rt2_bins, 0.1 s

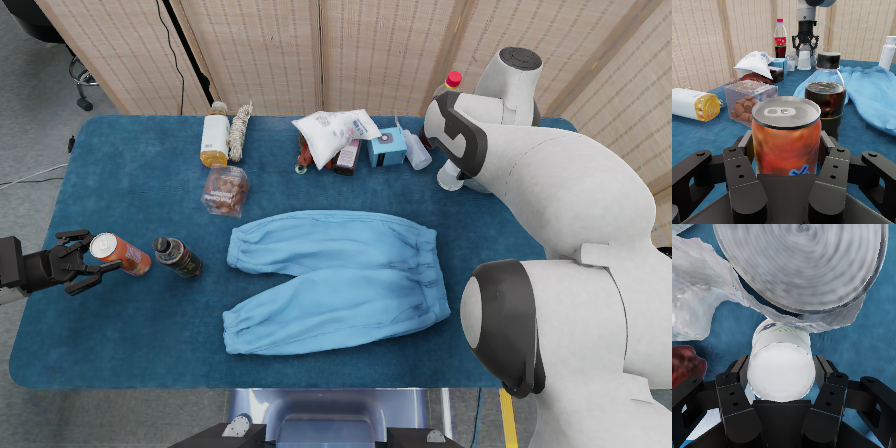R 707 -314 75, -1 -1 -100, -98 -18 1, 58. L 450 457 117, 42 -87 -24, -90 -43 0, 53. Camera 229 -20 847, 37 0 -93, 2 -100 0

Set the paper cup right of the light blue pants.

0 128 128 126 128 128 128 82 128 128 128 128 128 128 215
